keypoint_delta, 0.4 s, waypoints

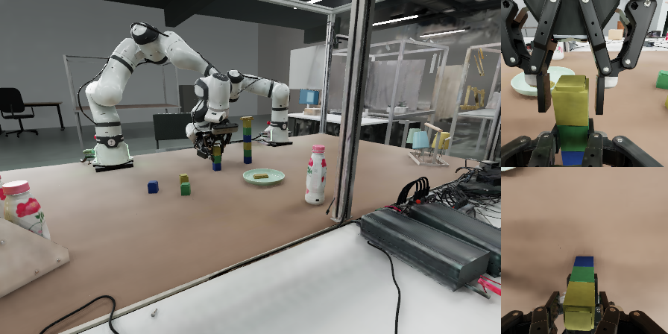R -163 292 1214, -10 97 23, -85 3 -52, 52. L -165 330 1213, 51 29 -81, -85 -1 -53, 32. Camera 386, 0 29 96, 100 0 0

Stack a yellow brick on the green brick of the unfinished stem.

R506450484517503501484501480 L499503500527502518473502484
